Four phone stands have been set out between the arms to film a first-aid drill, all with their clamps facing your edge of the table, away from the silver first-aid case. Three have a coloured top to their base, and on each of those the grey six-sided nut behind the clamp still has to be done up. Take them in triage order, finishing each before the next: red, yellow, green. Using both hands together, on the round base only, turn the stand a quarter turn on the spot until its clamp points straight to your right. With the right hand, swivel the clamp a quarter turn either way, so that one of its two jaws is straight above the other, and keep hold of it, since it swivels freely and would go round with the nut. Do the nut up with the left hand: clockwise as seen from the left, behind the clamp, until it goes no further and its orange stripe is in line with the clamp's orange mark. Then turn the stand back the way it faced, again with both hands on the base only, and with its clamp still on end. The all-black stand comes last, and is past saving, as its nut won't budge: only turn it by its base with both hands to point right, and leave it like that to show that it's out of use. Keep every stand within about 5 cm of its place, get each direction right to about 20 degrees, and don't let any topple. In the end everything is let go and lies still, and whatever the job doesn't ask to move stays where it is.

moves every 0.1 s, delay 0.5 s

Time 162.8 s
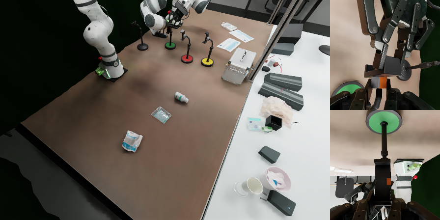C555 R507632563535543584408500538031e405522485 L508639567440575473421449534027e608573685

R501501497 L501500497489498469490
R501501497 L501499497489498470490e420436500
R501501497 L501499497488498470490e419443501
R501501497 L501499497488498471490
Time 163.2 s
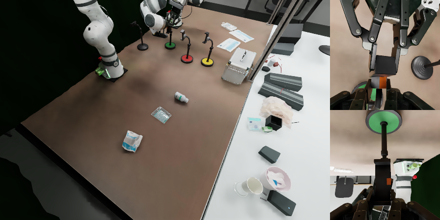C555 R507632563534542584407500538031e405522485 L508639568462585464411476538027e598555684

R501501497 L501498497488498471490
R501501497 L501498497488499471490
R501501497 L500498497488499471490
R501501497 L500498497488499471490
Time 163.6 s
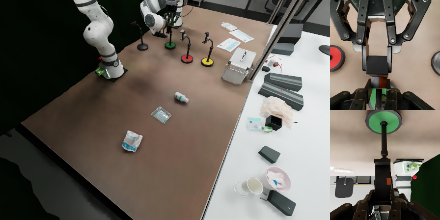C555 R507632563534543584407500538031e404522485 L509640568487588455408506539027e583539683

R502500497 L500498497488499471490
R502500497 L500497498487499471490
R502500497 L499497498487499471490
R502500497 L499497498487499471490
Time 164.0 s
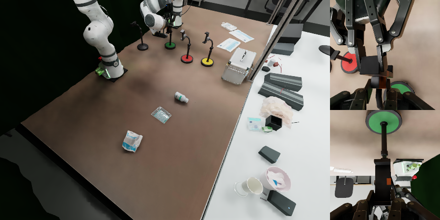C555 R507632564534543584407500538031e404522485 L509639567510583445414535537027e564528684

R502500497 L499497498487499471490
R502500497 L499497498487499470490
R502500497 L499497498487499470490
R502500497 L498497498486499470490
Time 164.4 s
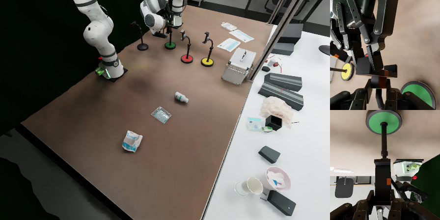C555 R507632563534543584407500538031e404522485 L510639567531571437426560532027e549523683

R502500497 L498497498486499470490
R502500497 L498498498486499470490
R502500498 L500500500500500500490
R502499498 L500500500500500500490
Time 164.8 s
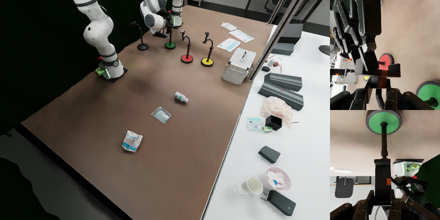C555 R507632563534543584407500538031e404522485 L510639567547554430445580524027e532522681

R501499499 L499499501503500505490
R501499499 L499499502503500505490
L499498502502500504490
L499498502502500503490
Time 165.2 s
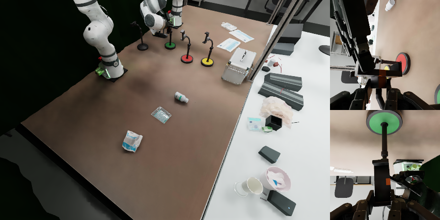C555 R507632563534543583407501538031e404522485 L511638567558533425467593515027e514524681

L499498502
L499498502
L499498502
L499498502
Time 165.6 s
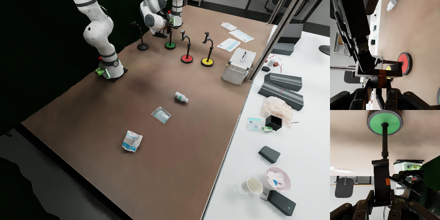C555 R507632563535543583407501538031e404522485 L511638566558533425467593515027e511525681

L499498502
L499498502
L499498502
L500498502
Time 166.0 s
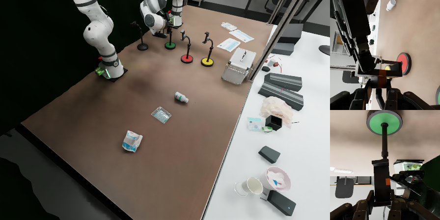C555 R507632563535543583408500538031e404522485 L511638566557534425465593515027e513525681

L500498502
L500498502
R501499499501500500518 L500498502499500498521
R500500500501500500518 L500498502499500498521
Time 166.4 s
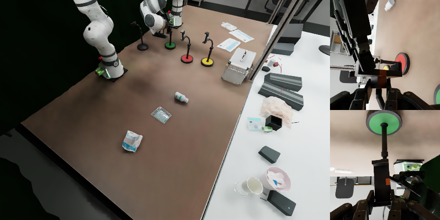C555 R507632563535543583408500538031e404522485 L511639566557536426463592516027e514524681

R500500500501500500518 L500498502499500498521
R498500503501500500510 L500496499499500498513
R494500506 L501494496498500498505
R492500508 L501493496
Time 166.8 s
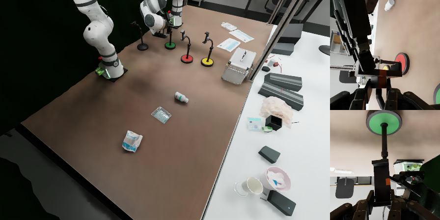C555 R507632563535543583408500538031e404522485 L511639566556536426463591517027e515524681

R491499505 L500492497
R491498503 L498492499
R488493496 L493491505
R485489490 L488490511
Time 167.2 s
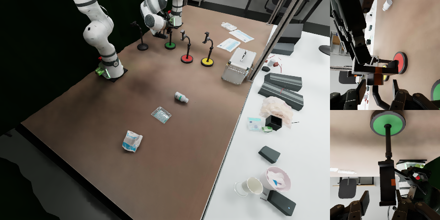C555 R508632561536543583408500540049e405522484 L510640568556537426464591518048e515524682

R479483480501497499500 L484489519
R474477474501496499500 L481489527
R476483478502497504500 L488491528506502501500
R480491485503499509500 L496492525511506502500
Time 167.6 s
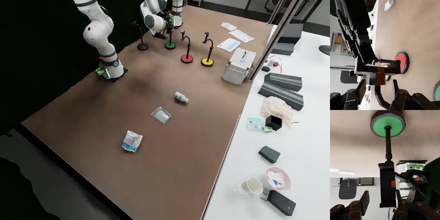C555 R508633560537544582409499541049e404522484 L511639568557535425465592517048e515524682

R487503492504501517500 L506493524518512503500
R492513495504503524500 L512491524524517504500
R498522497505505528500 L516491524527521506500
R504528499506507530500 L517490524528524508500
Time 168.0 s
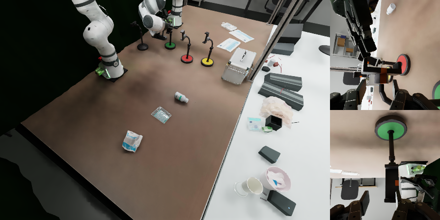C555 R507631552537545581409499542049e399521485 L506635571556533424466593516048e520523682

R510535503506509530500 L515492522527527511500e648556539
R515540505506510530500 L514494521526529512500e629564549
R518545508506510530500 L516500519524530512500
R519548510507510530500 L518506518522531512500
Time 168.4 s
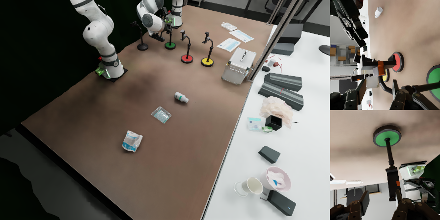C555 R505632545534549580413484547049e396521484 L506634576549544425472590534048e540523683

R521551513507511530500 L520515517520532512500
R522553516507512530500 L521522518519532512500
R523553522506513529500 L521533518515533511500
R523551527505513529500 L521542518512534511500
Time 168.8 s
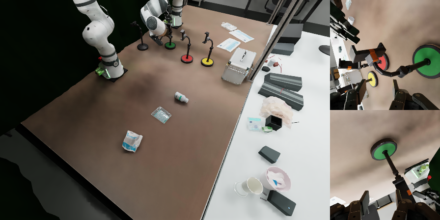C555 R507642541529556578429458556049e406522482 L513633581529567432480574564048e576533691

R521547536503514528500 L515555517506535509500
R520543545501514528500 L509564516501535507500
R515535550499513524500 L500563510495531503500
R512527552498511521500 L495558504491526500500
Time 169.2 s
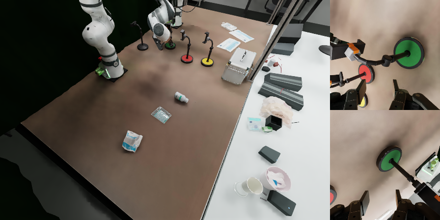C555 R513655540524560576454438563049e424525477 L520639586503583444498556582048e596550704

R508519547498508516500 L491543495491519498500
R505513541498506512500 L491531489491514497500e510516467
R502508530499503507500 L497515485493508498500
R499505523500500504500 L504504485495503499500
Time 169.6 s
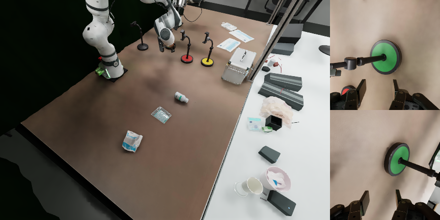C555 R519668545520565574485428568049e440533475 L525658592478586455525550583048e605564710

R497504517 L510498486497500499500
R496503515501497501500 L512496487497498500500
R495503515501497500500 L513496489497498500500
R494503515501496500500 L512496490498498500500
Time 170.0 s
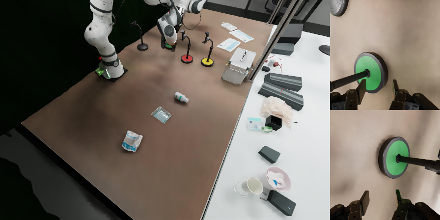C555 R523674554518570569505429570049e447538479 L520673596469584455542555572048e610574706

R495502514501496500500 L511497492
R496501511501497500500 L509499496
R498500507 L506500500
R499499502 L503501502
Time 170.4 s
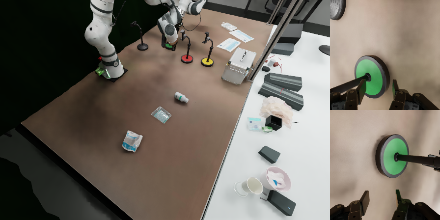C555 R524674555518571568508430571049e448539480 L519674594468583454545556570048e611575702

L501501503
L500501502
L498500502
L497499502
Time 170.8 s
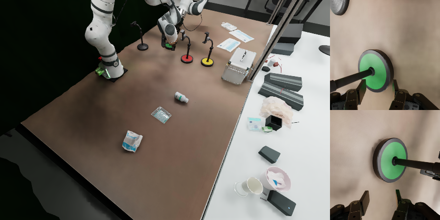C555 R522675559516571569506429571049e449540481 L522673592468582452544557569048e610575702

L497499501
L497499501
L498499500
hold
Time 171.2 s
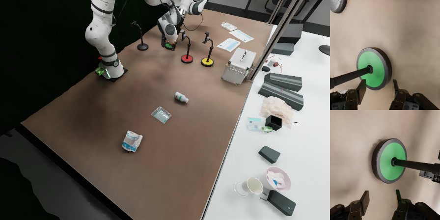C555 R522675559515570569506429571049e449540481 L523673592469582452544557570048e610573702

hold
hold
hold
hold
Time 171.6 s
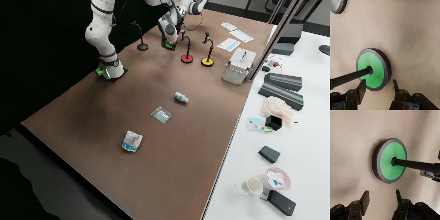C555 R522675559515570570506429570049e450540481 L522673592469582453544557570048e610573702

hold
hold
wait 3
R498502505500500500494 L491504504498500500494
R497506509500500500494 L481507507497500500494
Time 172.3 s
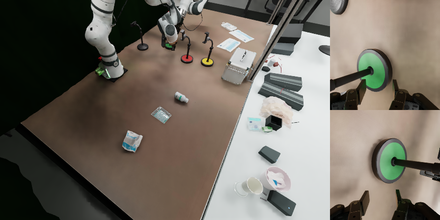C555 R522675559515570570506429570049e450540481 L522673592469582453544557570048e610572702

R496509513500500500495 L471510508496500500500
R496512517 L463512507
R496516519 L459512501e510534472
R498519519 L458511495e509535465
R500522518 L461512488
R502524516 L464513483
